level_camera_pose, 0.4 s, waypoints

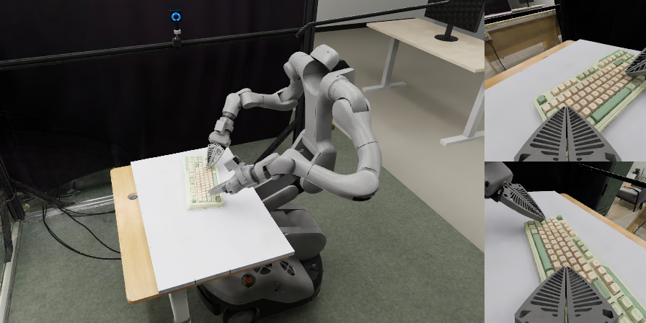R -152 1000 1428, -33 62 -71, -94 -16 30, 0. L -129 999 1236, -74 61 29, 44 11 89, 0. Camera 1074, 0 56 83, 100 0 0
R462750607467562429406484530000 L468750559426561529544511589000

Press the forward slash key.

R463753608466562429406483530000 L457749565426560529543511589000
